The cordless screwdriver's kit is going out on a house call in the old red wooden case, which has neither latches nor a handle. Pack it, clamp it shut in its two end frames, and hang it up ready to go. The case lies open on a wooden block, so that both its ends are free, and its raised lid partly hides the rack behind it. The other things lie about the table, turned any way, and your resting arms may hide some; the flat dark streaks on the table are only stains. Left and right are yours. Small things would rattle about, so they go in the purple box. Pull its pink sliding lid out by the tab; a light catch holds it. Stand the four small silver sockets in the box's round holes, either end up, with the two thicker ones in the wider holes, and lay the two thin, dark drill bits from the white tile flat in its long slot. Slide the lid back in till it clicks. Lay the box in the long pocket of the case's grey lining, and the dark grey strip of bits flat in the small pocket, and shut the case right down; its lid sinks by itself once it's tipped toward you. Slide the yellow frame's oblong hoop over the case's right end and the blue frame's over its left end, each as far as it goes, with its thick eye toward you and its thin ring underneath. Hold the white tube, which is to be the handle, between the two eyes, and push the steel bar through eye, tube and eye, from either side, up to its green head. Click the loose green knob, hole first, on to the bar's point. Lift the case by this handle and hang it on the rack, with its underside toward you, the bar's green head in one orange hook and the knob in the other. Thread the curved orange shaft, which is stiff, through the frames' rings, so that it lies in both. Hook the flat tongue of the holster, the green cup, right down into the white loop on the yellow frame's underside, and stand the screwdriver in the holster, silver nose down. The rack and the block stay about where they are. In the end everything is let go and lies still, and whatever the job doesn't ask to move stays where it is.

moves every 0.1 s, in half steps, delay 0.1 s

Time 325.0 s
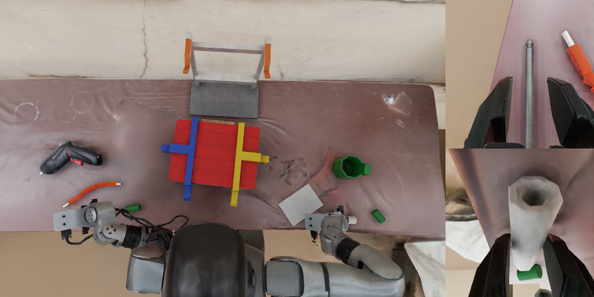C580 R597714230548588502500497600024e579634209 L393705230431571486482501598030e457688214

R509500483496500496490
R511498483496500494490
R511500481494500496490
R511500483494500496490
R511500481494500496490
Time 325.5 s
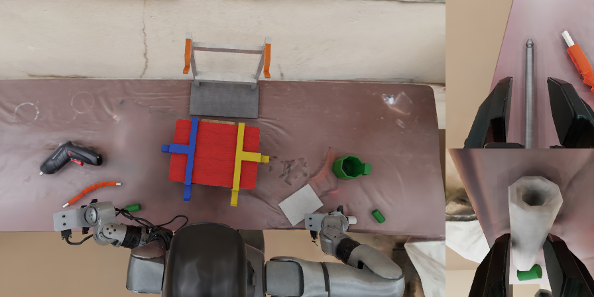C580 R597714230548588502500498600024e579634209 L393705230431571486482501598030e457688214

R511500483494500494490
R511500483496500496490
R511500481494500496490
R509500481494498496490
R509500483494500496490
R509500481494500496490
R511500481494500496490 L502514502
R511500483496500496490 L504524504502498500500
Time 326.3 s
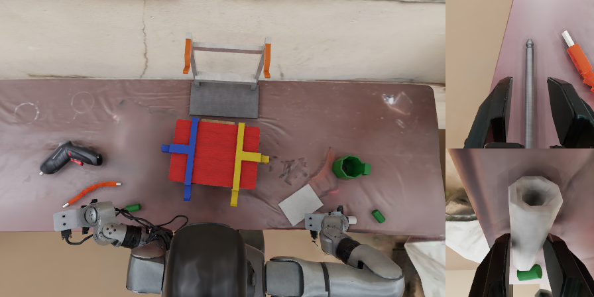C580 R597714230548588502500498600024e579634209 L393706230431571486482501598030e457688214

R511500483496500496490 L504530502
R511498483494500496490 L502522504
R511498483494500494490 L502518502
R509500481494500496490 L502516502
R511498483496500494490 L502516502
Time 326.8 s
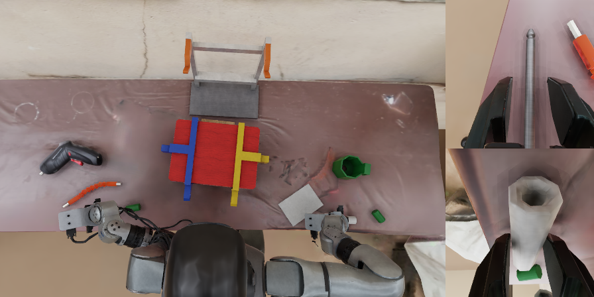C580 R597714230548588502500498600024e579634209 L394710230431571486481500598030e459688212

R511500481496500496490 L502516500
R511500481494500494490 L504516500
R511500481494500494490 L504516500
R511500481494500496490 L502510502
R511500483496498496490 L500504500
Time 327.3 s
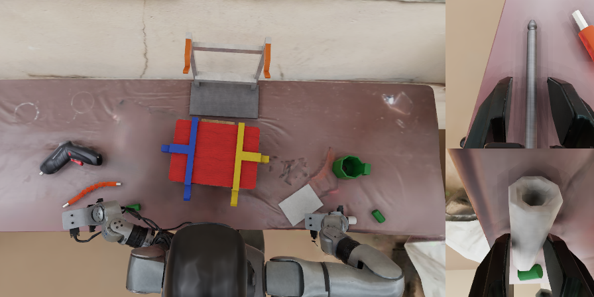C580 R597714230548588502501498600024e579634209 L394714230431571486481500598030e460688211

R511500481494498496490
R511500481494500496490
R511500481494500496490
R511500481494500496490
R511500481494500496490
R511500483494500496490
R511500483494500496490
R509498483496500494490
R509498483496498494490
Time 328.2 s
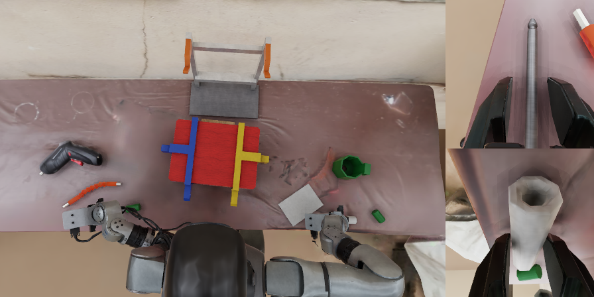C580 R598714230548588502500498600024e579634209 L394714230431571486481501598030e461688211

R511498483496500494490
R511500481494500496490
R513500481494500496490
R511500481494500496490
R511500481494500496490
R511500483494500494490
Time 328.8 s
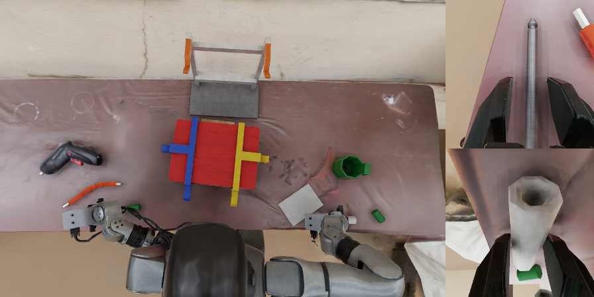C580 R597714230548588502500498600024e579634209 L394714230431571486481501598030e461688211

R511498483494500494490
R511500481494500496490
R511500481496498496490
R511500481496498496490
R511500481494500496490
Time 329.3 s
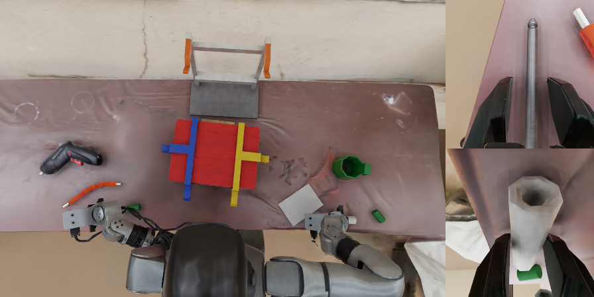C580 R597714230548588502500497600024e579634209 L394714230431571486481501598030e461688211

R511500481494500494490
R511500481494500494490
R511500481494500496490
R511500481494500496490 L500500500502500500470
R511500481494500496490 L500500500502500500470
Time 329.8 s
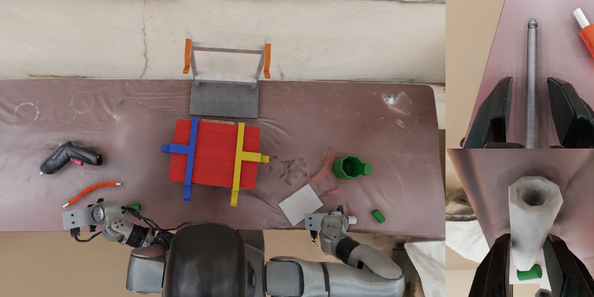C580 R597714230548588502500497600024e579634209 L394714230431571486481501598023e461688211

R511500481494500496490 L500500500502500500484
R511500481494500496490 L500500500500500500491
R511500481494500496490 L500500500500500500491
R511498481494498496490 L500500500500498500491
R511498481494500496490
R509500483496500496490
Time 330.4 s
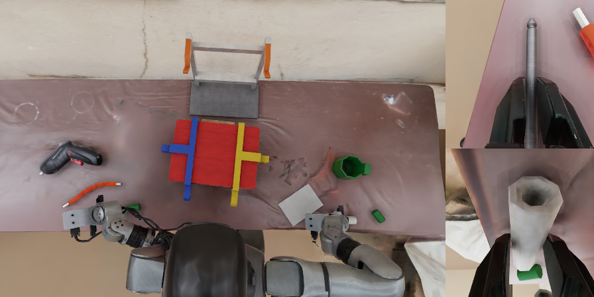C580 R598714229548588502500498600024e579634209 L394714230431571486481500598010e461688211

R507500488
R507500488
R507500488
R507500488
R507500486
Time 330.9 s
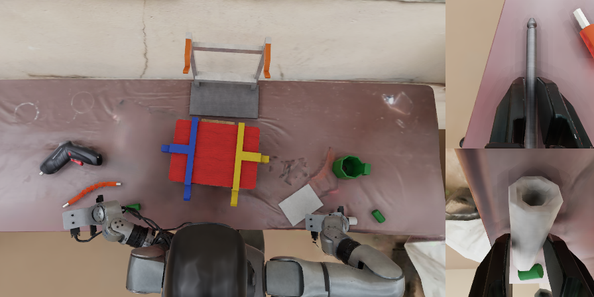C580 R598714229548587502500498600024e579633209 L394714230431571486480500598010e460688211

R507500488
R507500488
R507500486
R507500488
R507500488
R507500486
R507500488
R507500488
R507500486
R507500488
R507500488
R507500486
R507500488
R507500488
R507500488
R507500488
R507500488
R507500488
R498482496 L498478504502502498491
R488464505496498498490 L498456508502504498491
R470460528498492506490 L485440517504508508491
R457466549505486514490 L471438522507512516491
R466480540505488514490 L473456516505510516491
R462484538505486516490 L473458522507512518491
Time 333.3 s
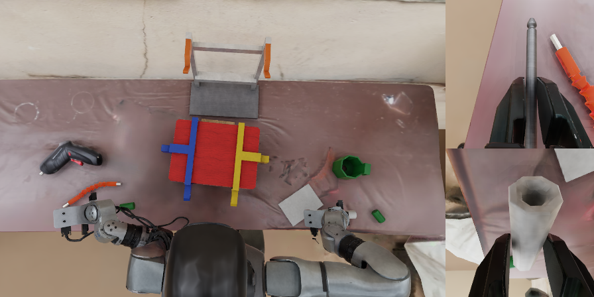C580 R594707235546589505494497600024e578627211 L391705233428569491485497599010e456688214

R457480549509482518490 L467454526507512522491e482496505
R451474557511480519490 L460446528507514526491e476496503
R449472557509478520490 L459444526506514528491
R445472557509478520490 L462442528506518528491
R447472553509478520490 L463444526505516526491
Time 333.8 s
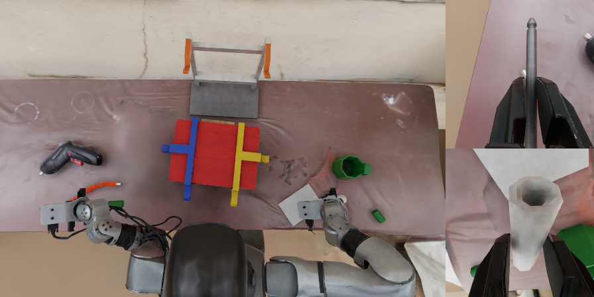C580 R584702246532593516482489598024e576621213 L384695239418557502496491599010e451687214

R445472551511478519490 L466444528505518526491
R445468551511478519490 L468442530506518528491
R449470549511478517490 L472448528505518526491
R447468547511478517490 L474446528505520524491
R443466547513476519490 L472440530503522526491
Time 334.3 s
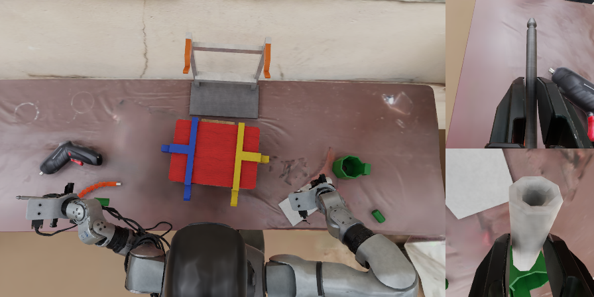C580 R572696257514595528468478592024e574617214 L377683245410540516512487598010e445685211

R450468541511480517490 L477448525503518522491
R448468539513478517490 L480448527503520522491
R442466541515476519490 L482444529503524524491
R450470537513478515490 L483448523503520522491
R446468535513478517490 L489450525503522522491
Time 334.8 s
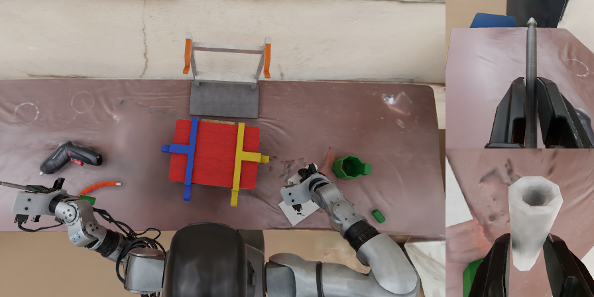C580 R559690265496593537458465584024e574617214 L373672252409524533531489594010e439682208

R440464535515474519490 L490444529503528524491
R452470529515478515490 L491452521501522520491
R449468525515478515490 L497452522501524520491
R441464527519474517490 L501448526501528520491
R453470523517478513490 L501456518503522516491
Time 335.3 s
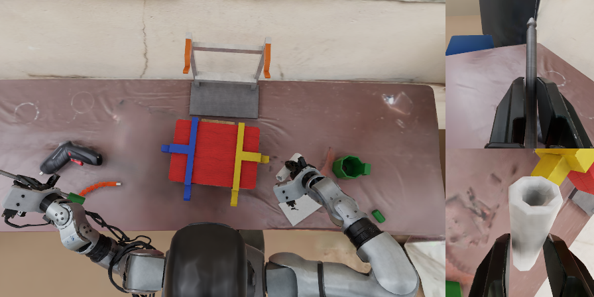C580 R547684271477588542451452573024e575619214 L372664259415513551551494586010e434679205

R453472519517476513490 L507456520503524516491
R445466519521474517490 L513454523503530518491
R431460518525468521490 L522444531501538522491
R431460514525466519490 L528444530501540520491
R430460508527464519490 L534448528501540518491e483482491
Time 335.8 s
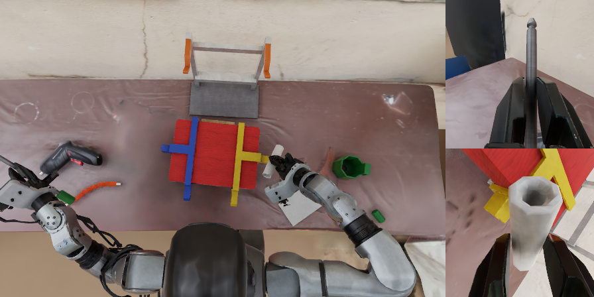C580 R534678274456577545446437556024e576624215 L376656266429504571571502571010e430675201

R432460504527464519490 L540450528501540518491e486482493
R438464500529466516490 L543456524501538516491
R436464498529464516490 L549460523499540518491
R437466492529464512490 L553462521501540516491
R439466487531464512490 L559464521501542518491
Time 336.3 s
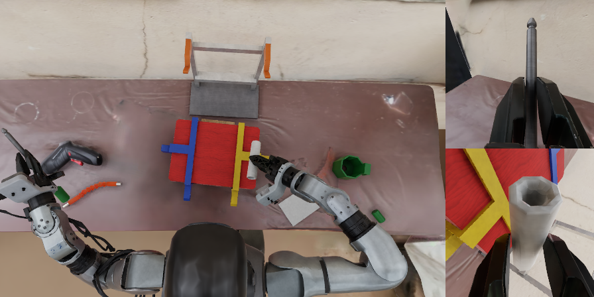C580 R519672273434561543445421528024e578631217 L387649273456499590589512544010e427671199

R445470483531466510490 L561472517501542516491
R443472479531462510490 L563474514501542516491
R447474477531462508490 L565482514499542516491
R450480475530464504490 L567486512499542516491
R456486472530464500490 L567494508497542518491
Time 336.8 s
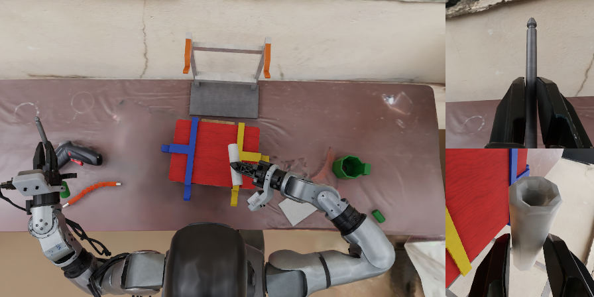C580 R506666268419547534449414496024e578639221 L402646277489499599597522511010e425668197

R454486469530464500490 L564498504497540518491
R460492466530462498490 L562506500497540520491
R460494466530462496490 L562510497497540520491
R466500466530464494490 L560516493497540520491
R470504468528464492490 L560520491495538520491
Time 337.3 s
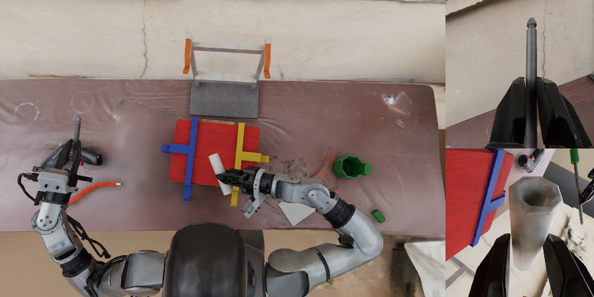C580 R497664261411542520454419464024e576644226 L418649278522504598592533478010e425667196

R474510465527464488490 L555526487495538522491
R476512467527464486490 L553530485495538522491e502504502
R480520469527466484490 L549536481495538522491
R482522469527466484490 L547542477493538522491
R486526471525466483490 L545546473493538524491
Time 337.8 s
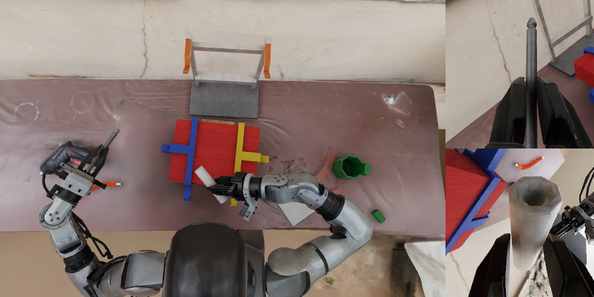C580 R491667254412547505460432438024e572647232 L431657275549514586575543450010e425667196

R488530473525466481490 L542548472491536525491
R491534474525466479490 L538552468491536525491
R495536478525468477490 L534554464489536525491
R497538480523468475490 L530556462489536525491
R499540482523468475490 L528558458489536525491
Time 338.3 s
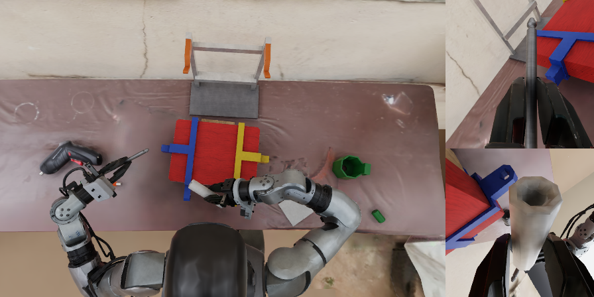C580 R489674248421561492470451418024e567648239 L442669269569531566549548427010e425667196

R501544486522470473490 L524560457489534525491
R506546492524472473490 L521562455487534527491
R506546494524472471490 L517562453487534527491e488476495
R508546498524472471490 L513562451485534527491e484470495
R506540500521476475490 L509558453487532525491
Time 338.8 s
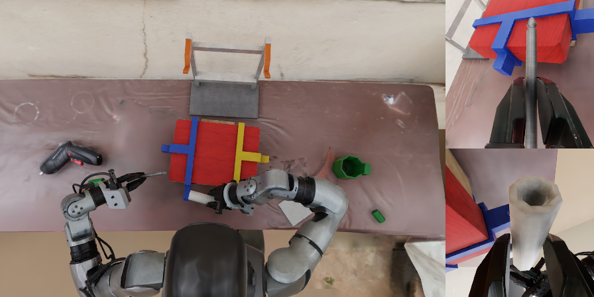C580 R489683244438577486483469406024e561648246 L448683259576550541517545412010e424666196

R508534504517482479490 L506548462489526519491
R504524506513486485490 L502538466491522517491e486474501
R502512506510492491490 L503530474493516514491e484468501
R498504506506496498490 L503522480497512510491
R496498504 L505516488498506506491
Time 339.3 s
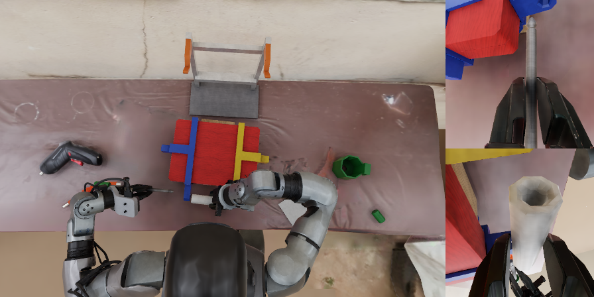C580 R491690243450585487491479403024e555648249 L450694250574564520493537408010e421660196

R494496504 L503512490498506506491
R494496502 L504508494e492482500
R494496502e498486504 L506504500e492480500
R494494502e498486504 L508500502
R494494502 L510498503
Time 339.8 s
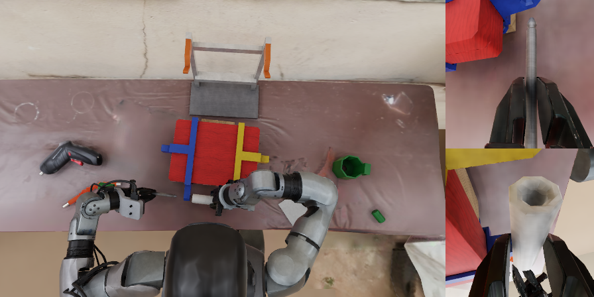C580 R491690243451586487491480402024e556647249 L452697248573566515488535407010e420658196

R494494500 L508500502
R494494502 L504500502
R492494502
R492494502 L496496504
R494494502 L494496504
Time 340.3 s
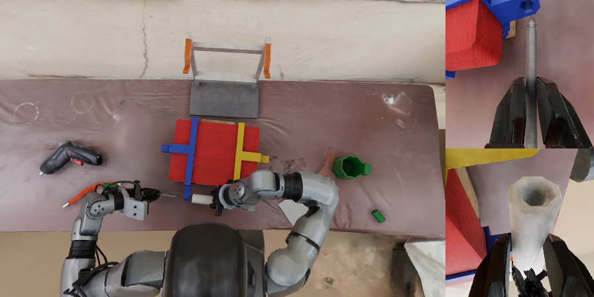C580 R491690243450586487491480402024e556646250 L454697247573566515487536407010e420658196

R492494504 L494496504
R492494504 L494496504
R492494504 L494496504
R494494504 L494496504
R494494504 L494496504
R492494504 L496496504
R492494504 L498498502
R492494504
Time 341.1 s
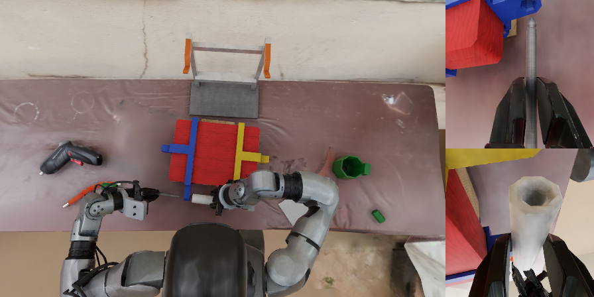C580 R491690243451586487491480402024e556646250 L454697248573566516488536407010e420658195

R494494504
R494494504
R492494502
R492494502
R492494504
R492494504
R494494504
R494494504
R492494504
R492494502
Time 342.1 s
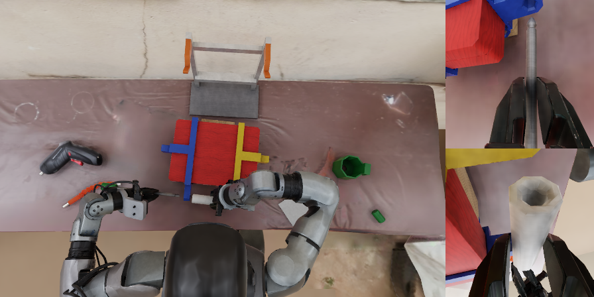C580 R491690243450586487491480403024e556646250 L454697248573566517489536407010e420658195

R492494504
R494494504
R494494504
R492494502
R492494502
R492494504
R492494504
R494494504
R494494502
R492494502
R492494504
R492494504
R494494504
R494494504
R488504507 L502498502
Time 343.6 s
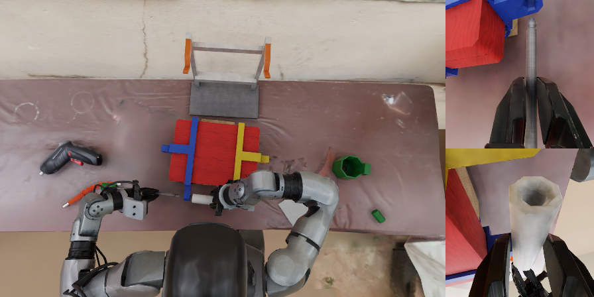C580 R491690243450586487491480402024e556647250 L454697248573566517489536407010e420658195

R482514509502502504490 L506496502
R482520509 L508496502
R486520507 L508496500
R490516507 L506498500
R492508504
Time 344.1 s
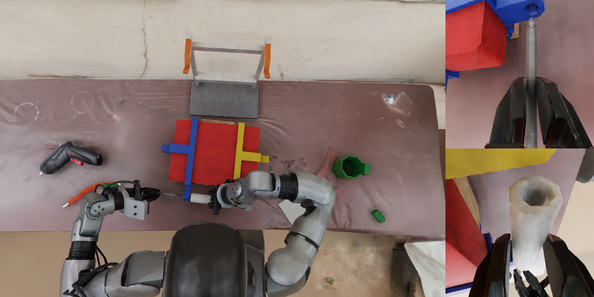C580 R490694244450586487490479403024e555649249 L455696248573566517489536407010e420658195

R492506504
R490506503
R490508503
R490508505
R490506505
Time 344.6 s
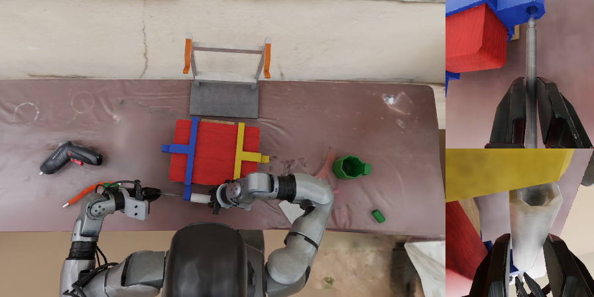C580 R490697244450586487490480403024e554651249 L455696248573566517489536407010e420658195

R492502504
R492498502
R492498502
R492498504
R492498504
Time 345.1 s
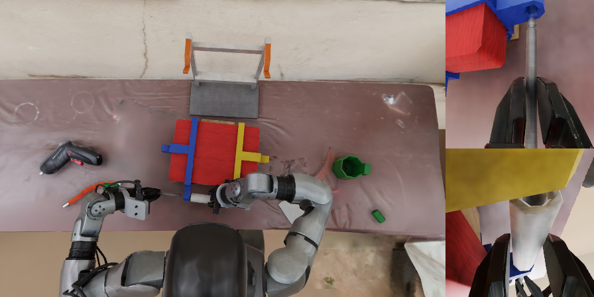C580 R490698244450586487490479403024e554652249 L455696248573566517489536407010e420658195

R492498504
R492498504
R492498504
R492498504
R492498504
R492498504512500501490
R492500504520500499490
R492498504526500499490
R494498498526498499490
R496498496526498497490
R496498498526498497490
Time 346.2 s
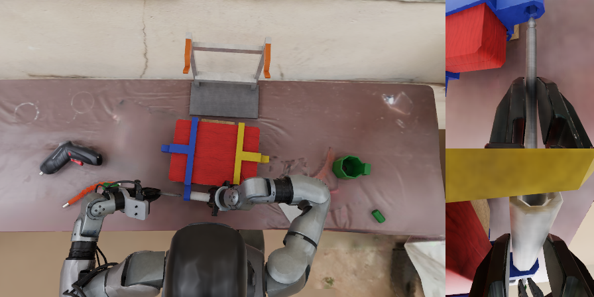C580 R489698245452588501489495401024e553653249 L455696248573566517489536407010e420658195

R498496496516498499490
R496494498508498502490
R496494498
R494496498
R494496498
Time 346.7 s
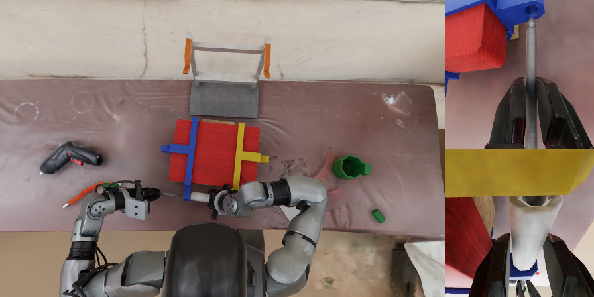C580 R490699245454588509489504401024e552654249 L455696248573566517489536407010e420658195

R494496498
R494496498
R494496498
R494496498
R494494498
R494494498
R494494498
R494494498
R494496498
R494494498
R494494498
R494494498
R494496498
R494496500
R494494500
R494494500
R494494500
R494494500
R494494500
R494494500
R494494500
R494494500
R494492500502496504490 L506500500
R492490498502496504490 L510500499
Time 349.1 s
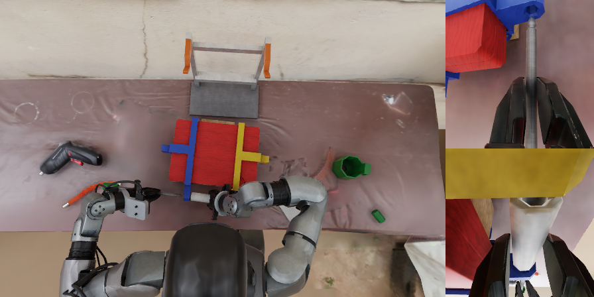C580 R490699245454588508489504401024e552654249 L455696248573566517489536407010e420658195

R492488500502496504490 L510500497
R492490502502496504490 L512500497500498500491
R492490504502498504490 L514502497
R492492504504498504490 L512500497
R492492504504498504490 L512502497
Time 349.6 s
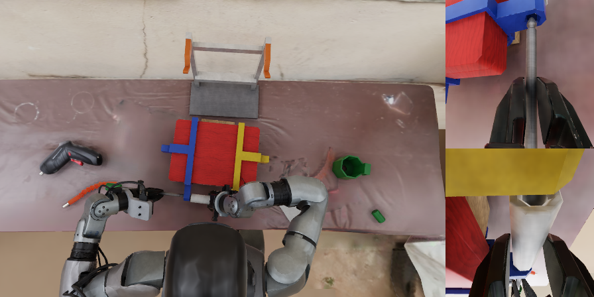C580 R490698244453588506491502400024e552653249 L458696248573566518489537408010e420658195

R492492504504498504490 L512502495
R492492504 L512502497
R494492504 L512502497
R494492504 L514502497
R492492504 L512500497
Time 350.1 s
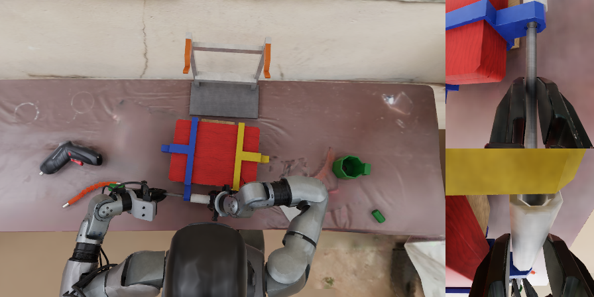C580 R490698244453588506491502400024e552653249 L460696248573566518489537408010e421658194

R492494504 L508500498
R492494504
R492492504
R492492504
R492494502
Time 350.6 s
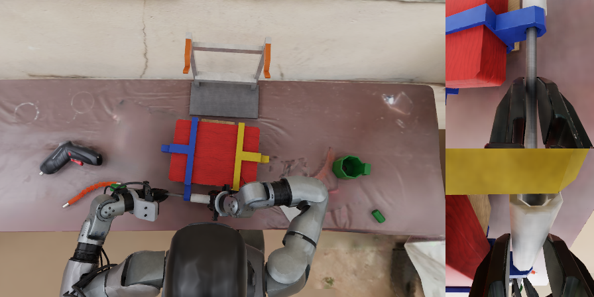C580 R490698244453588507491503400024e552653249 L461696247573566518489537408010e421658194

R492494504
R492492504
R494494502
R492494502
R492492504
R492492502
R494494502
R494494504
R492492504
R492492502
R492494502
R492492504
R492492504
R494494504
R492494504
R492492504
R492492504
R494494504
R492494504
R492492504
R492492504 L504500500
R494492506 L510500497
R492492508 L514500497
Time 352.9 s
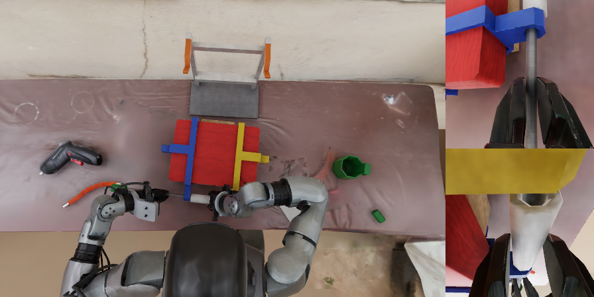C580 R490698244453588506491503400024e552653249 L462696247573566518489537408010e421658194

R492492508 L514502499500498498491
R492492506 L516502499
R492490506 L514500499
R492490506 L514500499
R492492504 L516498499
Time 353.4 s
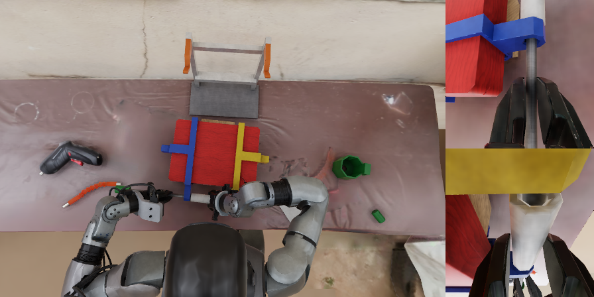C580 R490698244453588507491503400024e552653249 L464697247573566518491536407010e421659194

R492492504 L516498499
R492492504 L516498499
R492492504 L518500499
R492494504 L516500499
R492494504 L516500497
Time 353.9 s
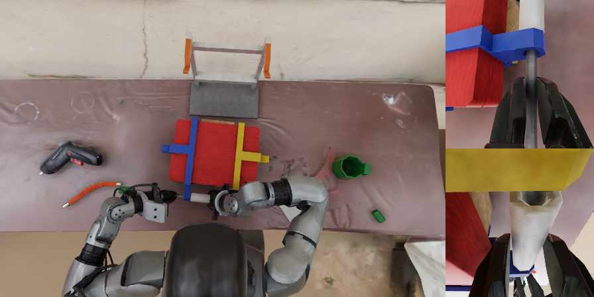C580 R490698244453588507491503400024e552653249 L467697246573566518491536407010e421659194

R492494504 L516498497
R494494502 L516500499
R494494502 L512498499
R494492502 L506500500
R492494502 L504498500
